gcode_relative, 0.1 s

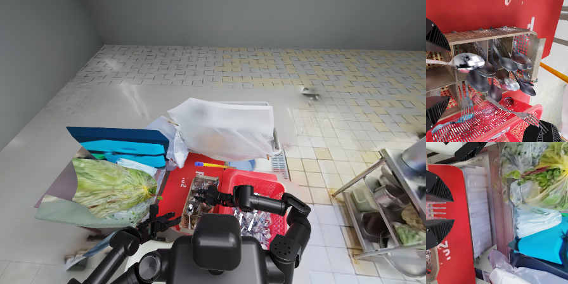R 366 124 320, 30 85 -44, 95 -31 4, 22. L 265 248 226, 52 -59 -62, -43 -80 41, 60. Camera -42 -4 1337, 63 3 -77, 1 -100 -2

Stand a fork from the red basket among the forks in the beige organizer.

T1 G91 G1 X0.1 Y1.0 Z-1.4 A0.0 B0.0 C0.0 S0.0
T2 G91 G1 X0.0 Y0.0 Z0.0 A0.0 B0.0 C0.0 S60.3
